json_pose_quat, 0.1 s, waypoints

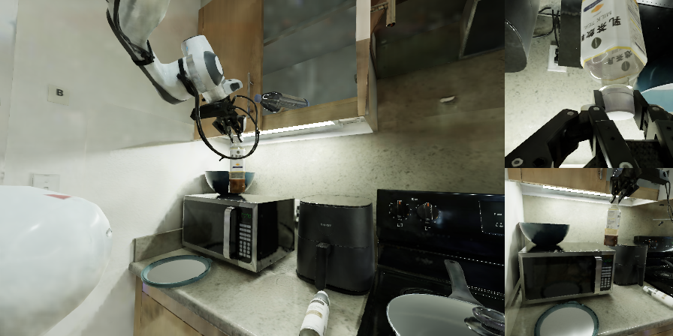R 625 91 525, 71 -3 -70, 4 100 -1, 31. Camera -40 -298 377, 90 43 5, 43 -90 2
{"arm": {"position": [0.625, 0.091, 0.525], "rotation": [0.387, 0.015, 0.922, -0.012], "gripper": 0.031}}

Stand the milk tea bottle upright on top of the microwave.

{"arm": {"position": [0.676, 0.126, 0.519], "rotation": [0.373, 0.046, 0.927, -0.017], "gripper": 0.000}}
